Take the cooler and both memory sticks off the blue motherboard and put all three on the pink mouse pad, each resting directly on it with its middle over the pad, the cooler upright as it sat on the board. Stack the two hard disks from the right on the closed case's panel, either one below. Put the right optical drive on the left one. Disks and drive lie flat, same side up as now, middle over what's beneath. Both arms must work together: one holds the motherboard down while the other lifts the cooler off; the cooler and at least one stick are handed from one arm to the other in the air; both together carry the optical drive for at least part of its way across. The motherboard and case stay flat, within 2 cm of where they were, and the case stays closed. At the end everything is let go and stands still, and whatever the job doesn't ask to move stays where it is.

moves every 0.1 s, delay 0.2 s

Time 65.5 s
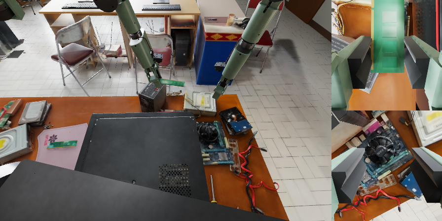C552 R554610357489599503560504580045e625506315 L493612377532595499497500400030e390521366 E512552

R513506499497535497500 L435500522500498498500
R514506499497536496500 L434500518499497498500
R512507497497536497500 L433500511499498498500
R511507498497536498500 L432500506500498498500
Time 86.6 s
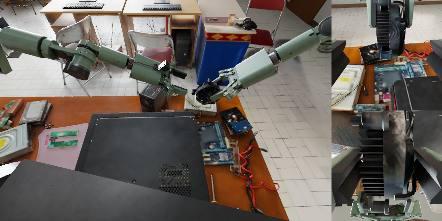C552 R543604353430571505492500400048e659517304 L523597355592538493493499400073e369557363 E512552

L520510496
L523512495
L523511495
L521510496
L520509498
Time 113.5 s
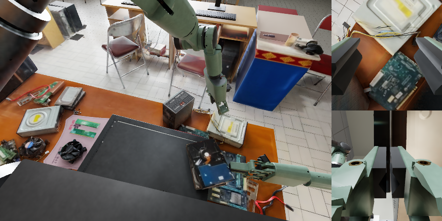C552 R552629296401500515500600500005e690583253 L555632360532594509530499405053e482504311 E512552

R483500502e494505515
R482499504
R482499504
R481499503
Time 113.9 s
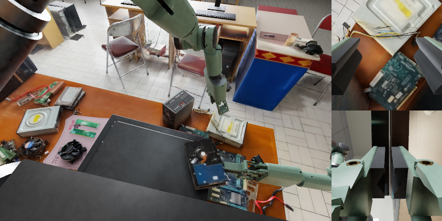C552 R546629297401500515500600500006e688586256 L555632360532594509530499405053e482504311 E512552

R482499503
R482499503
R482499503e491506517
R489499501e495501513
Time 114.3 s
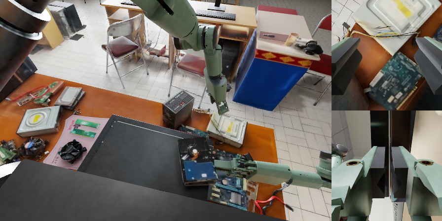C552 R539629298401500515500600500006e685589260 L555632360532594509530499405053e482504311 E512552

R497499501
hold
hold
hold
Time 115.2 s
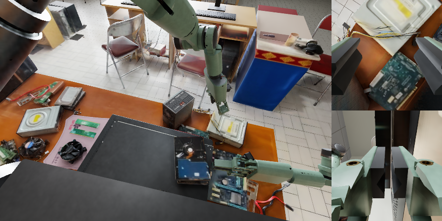C552 R544626299401508514508600501006e688577264 L556632359532594509530499405053e482504312 E512552

R541491535515492473500e500403527 L501500498500502501500
R534497538520486473500e488416534
R531502542521483473500e479429535 L501501499e494499510
R528503543522481474500 L501501498500501500500e492498513
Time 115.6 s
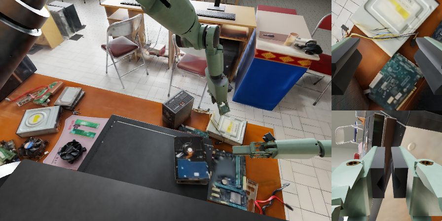C552 R561625312410542508543587523006e690543274 L557631359532594509528499404053e479504316 E512552

R526505540520481475500
R526506539520481475500 L501500498500501500500
R527506539520481475500e449436533 L502500498500502500500
R527507539519482475500e438432533 L502500498e495500508
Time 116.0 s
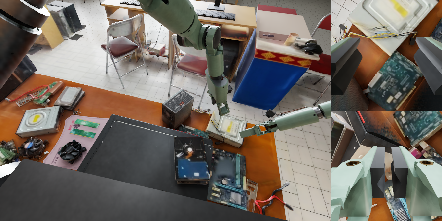C552 R572627329430572503559555559006e676517287 L556632358531595508528499404053e478504318 E512552

R526505539518483474500 L501501498e494500510
R525506537517480476500
R522507535516478477500 L501500499500501500500
R514509528510474480517e439480523 L501500498
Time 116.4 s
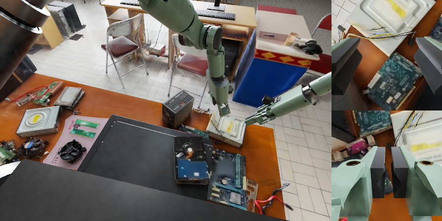C552 R584631345459591510551514585006e654497299 L557632357531595508526499403053e477504320 E512552

R507510522503470483517e454498524 L501500498500501500500
R504511519499471485527 L501500498500502500500e495500508
R503512518498469485518 L502500498e495500509
R504513517497469485526 L502501498
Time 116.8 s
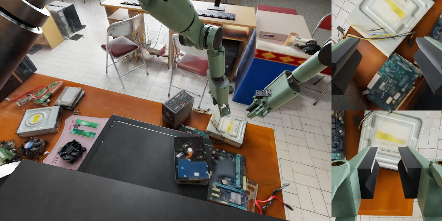C552 R589635356481598506511496599026e634493309 L557632357531595507525499403053e476504321 E512552

R504512517498469485518e460516522
R501508509499483491511e472506512
R499502502499497498500
hold
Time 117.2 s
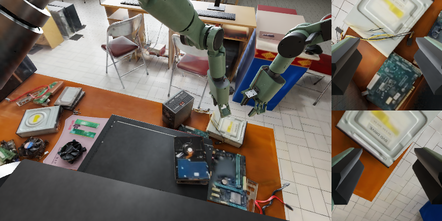C552 R589639363499600500471499596051e624500316 L557632356531595507524499403053e475504323 E512552

hold
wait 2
R510518502500500500505 L497520499500501503500
R519535505500500500505 L493541498499501506500
R523540505500500500507 L491548497498500508506
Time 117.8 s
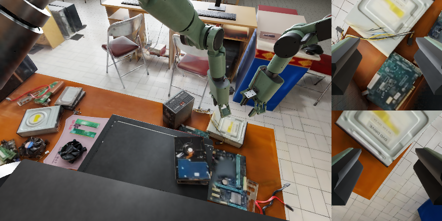C552 R590641363499600500471500596051e622502318 L558634357531595507524500403053e476506323 E512552

R523540505500500500505e501525511 L491548496498500508506
R521538504500500500507e498525511 L493545497498500507508
R518536504500501500505 L493544497498500507505
R511531502 L496536497499500504500
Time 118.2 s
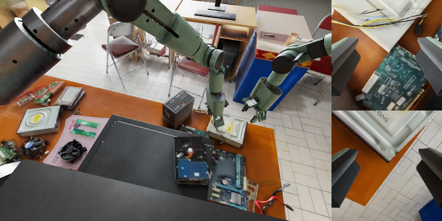C552 R601659365499600500470500596058e625513322 L554655356520598505524500403058e483523323 E512552

R505526500 L497529497
R501523500 L499524499
R500523499 L499523499
R500513499 L499513499
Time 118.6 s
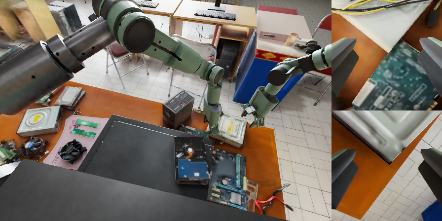C552 R604671366499600500471500596060e624522325 L553669355516599504524500403059e485535325 E512552

R500503499e495501501 L499504499
Re495498501
hold
hold
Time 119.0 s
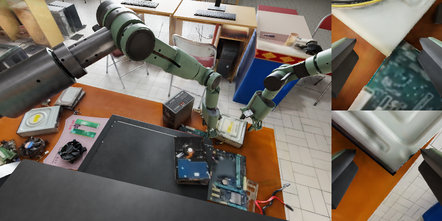C552 R604674366499600499471500596060e623525327 L553672355516599503524500403059e484539327 E512552

hold
R500500501500500500493 L501499501500500500493
R500500501500500500493 L501499502500500500493
R500500501500500500485 L500500502500500500485
R500500501500500500490 L500501502500500500490
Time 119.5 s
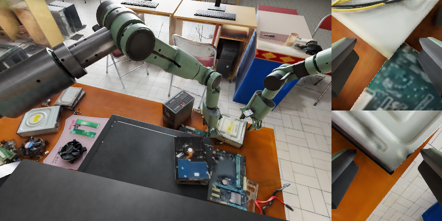C552 R604674366499600500471500596053e623525327 L554672355516599504523500403053e484539327 E512552

R500500501500500500490 L501500501500500500490
L500500500500500500495
R499500500500500500492 L500500500500500500491
R499500500500500500495 L501500500500500500493
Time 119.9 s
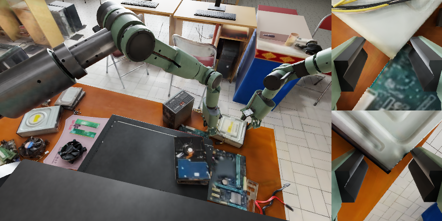C552 R604674367499600500471500596039e623525327 L553672356516599504524500403041e484540327 E512552

R500500500500500500492 L501500501500500500489
R499500500500500500494 L500500501500500500491
R499500500500500500490 L501500500500500500486
R499500500500500500492 L501500500500501500490
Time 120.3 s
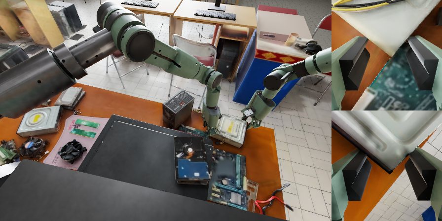C552 R605674367500600500471500596033e623525327 L553672356515599504524500403035e484540327 E512552

R499500500500500500492 L501499501500500500491
R499500500500500500493 L501499501500500500491
L501500500500500500492
R498500500500500500504
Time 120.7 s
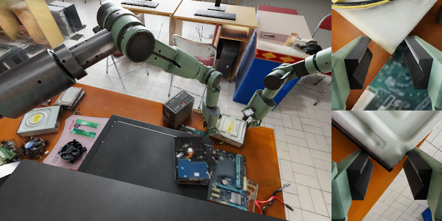C552 R605674367500600500471500596031e622525327 L552672356514599503524500403032e484540327 E512552

hold
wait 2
R499495500 L501496501
R499492500 L501491501
R499491500 L501490500
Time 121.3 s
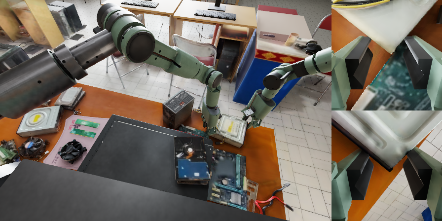C552 R605674367500600500471501596031e622524326 L552672356514599503524500403031e484540327 E512552

R499490500 L502489500500500499494
R499494500 L502493501500500499495
R499498501 L502498501500500499495
L502499500500500500505
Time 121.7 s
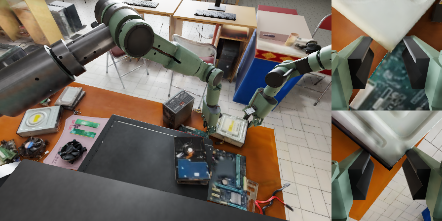C552 R605670367500600500471501596029e623522326 L552669355514599503524499403030e484537327 E512552

L502499501
L502499501
hold
hold
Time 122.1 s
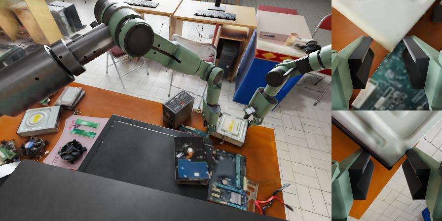C552 R605670367500600500471501596029e623521325 L552669356514599503523499403029e484536327 E512552

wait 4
L502499501
hold
R498483500 L502482500
R498467500 L501466500
R499461501 L502460502
R499461501 L503460502
R499461501e497470488 L503460502
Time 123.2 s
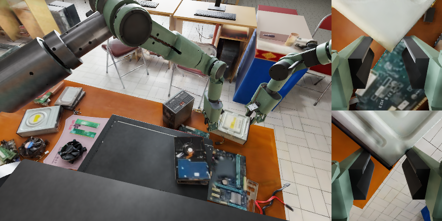C552 R605659366500600499471501596029e624514323 L552658355514599502524499403029e483529326 E512552

R498461501e496470487 L502460501
R498461501 L503460501
R499461501 L503460501
R498462501 L502461501
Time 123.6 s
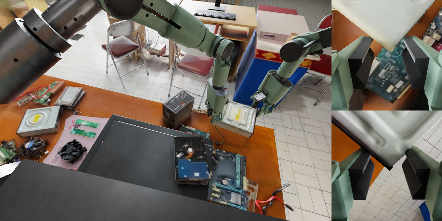C552 R605645366501600499471501596029e624503318 L552644355514599502524499403029e481518325 E512552

R498464501 L502462501
R498469500e496480488 L503467501e497481489
R499473500e494482489 L503472501e498484490
R499485500 L502484501
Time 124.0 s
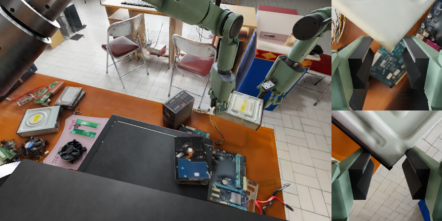C552 R605628367500600500471501596029e626494312 L552626356514599502523499403029e478509322 E512552

R498496500 L502495501
R498500500 L502499500
L503499500
R498500499 L503499500
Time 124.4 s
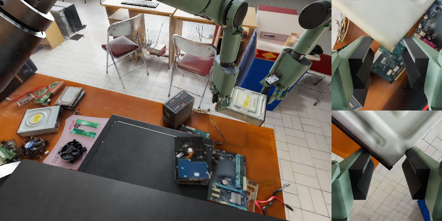C552 R605624367500600500471501596029e625490310 L552623355514599503524499403029e478506320 E512552

L502499500
L502498501
L502499501
L502499500
L503498501
L503499501
L502499500
L502499500
L503499500
L502498501
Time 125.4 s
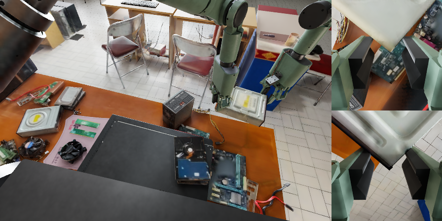C552 R605624367500600500471501596029e624490310 L552623355514599503524499403029e478506320 E512552

L502498501 B502504504
L503499500 B503509508
L502499500 B504514512
L502499501 B505518513
L502499501 B505519515
R498499500 L502498501 B505519516
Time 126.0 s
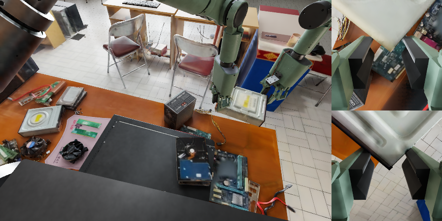C552 R605625364501600500471501596029e624491308 L551624353514599503524499403029e477507318 E512552

L503499501 B505519516
L502499500 B505519516
L502499500 B505519516
L503499500 B505520516
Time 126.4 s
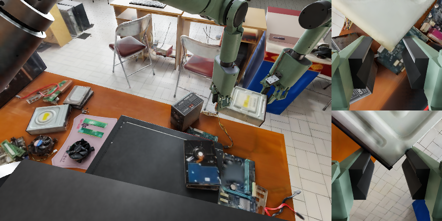C552 R606621361501600500471501596029e626487304 L553620349514599503524499403029e479503314 E512552

L502499501 B505519516
L502499501 B506520515
L503499500 B506519515
L502499501 B506519516
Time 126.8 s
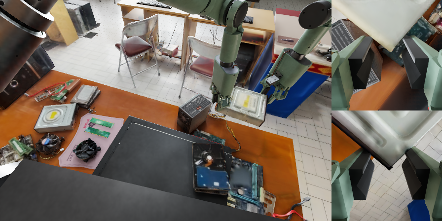C553 R603626362501600500471501596029e623492306 L550625351514599503524499403029e476508316 E512552

L502499501 B505519516
L502499500 B505519516
L502499500 B505520516
L503498501 B505520516
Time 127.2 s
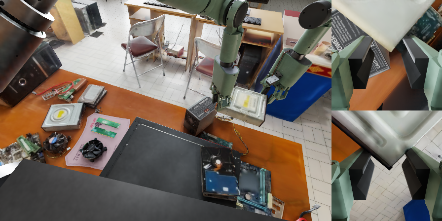C552 R604622367501600500471501596029e623488310 L550620356514599503524499403029e476503321 E512552

L502498501 B505520516
L502499500 B506519515
L502499500 B506519515
L502499501 B506519515
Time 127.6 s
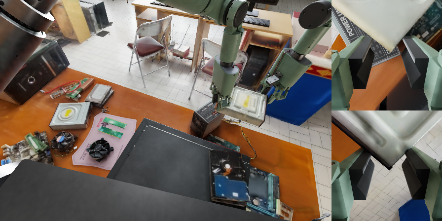C552 R604624365501600500471501596029e624490308 L550623353514599503524499403029e477506318 E512552

L503499501 B505519516
L503499500 B505519516
L502499500 B505519516
L502498501 B505519516
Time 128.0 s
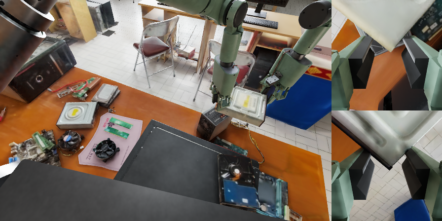C553 R604623364501600500471501596029e624489307 L551622352513599502523499403029e477505318 E512552

L503498501 B506519516
L502499500 B506519516
L502499500 B506519516
L503498501 B505519516
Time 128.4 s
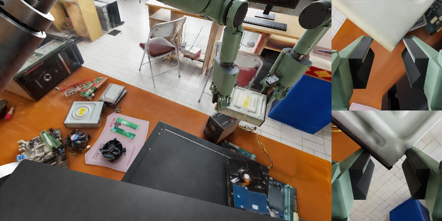C552 R606623364501600500471501596029e626489308 L552621353514599503524499403029e479504317 E512552

L502498501 B505519516
L502499500 B505519516
L503499501 B505519515
L503499501 B506519515
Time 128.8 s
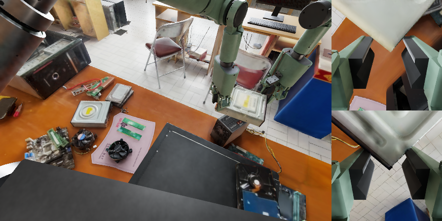C552 R603626362501600500471501596029e623492306 L549624351514599503524499403029e476507315 E512552

L502499500 B506519515
L502499501 B506519516
L503498501 B505519516
L502498500 B505519516
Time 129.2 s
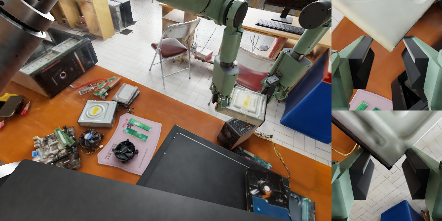C553 R606626362501600500472501596029e624492305 L552625351514599502523499403029e478508317 E512552

L502499500 B505519516
L503499501 B506519516
L502499501 B506519516
L502499500 B506519516
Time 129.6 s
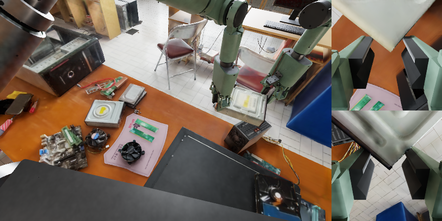C552 R601623366501600500470501595029e621489310 L547622354513599503525499403029e474505318 E512552

L503499500 B506519516
L503498501 B505519516
L502498501 B505519515
L502499500 B505519515
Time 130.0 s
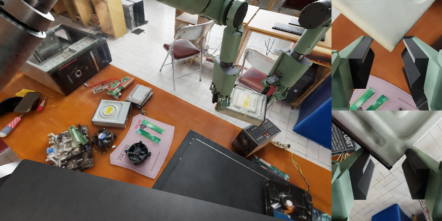C552 R605624362501600500472501596029e623490305 L551622351513599502522499403029e477505317 E512552

L503499500 B506519516
L502499501 B506519516
L502499501 B506519516
L503498500 B506519516
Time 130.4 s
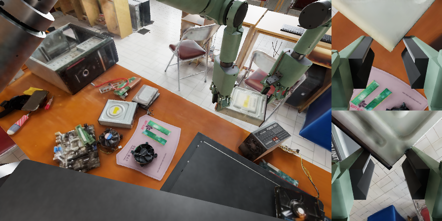C552 R604623359501600500471501596028e624489303 L551621348513599503524499403029e477504313 E512552

L503498500 B505519516
L502499501 B505519516
L502499501 B505519516
L502499500 B505519516
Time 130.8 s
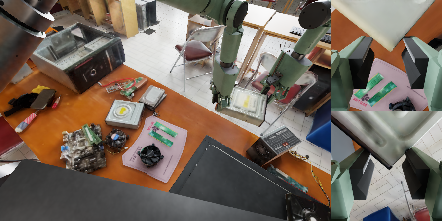C552 R604627365501600500470501595028e624493309 L551626353513599503525499403029e477509317 E512552

L503499500 B505519515
L503499500 B505519515
L502499500 B505519516
L502498501 B505519516
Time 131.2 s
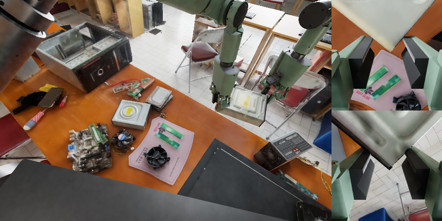C552 R606624365501600500470501595028e626490309 L553622353513599503525499403029e479505317 E512552

L502498501 B505519516
L503499500 B505519516
L503499501 B505519516
L502499501 B505519516
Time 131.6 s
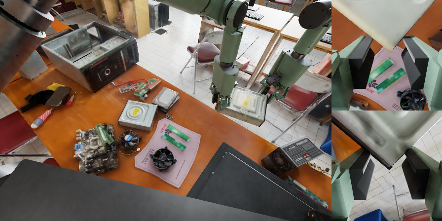C552 R604624363501600500471501596028e623490307 L551623352513599502523499403029e477506317 E512552

L502499500 B505519516
L502499500 B504519516
L502498501 B504519515
L503498501 B504519515
